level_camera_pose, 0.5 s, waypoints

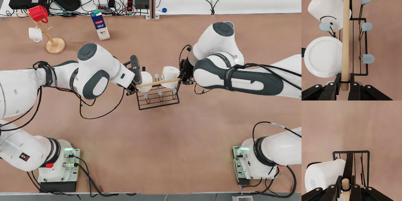R 141 792 413, -23 97 0, 16 3 -99, 20. L -80 798 373, 36 93 7, 18 1 -98, 20. Camera 1041, -1 93 36, 100 1 0
R535698353477597500516503401020 L480700343536593507518501402020

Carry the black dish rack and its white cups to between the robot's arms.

R522707350473596499516503401000 L478705343541591509517503401000
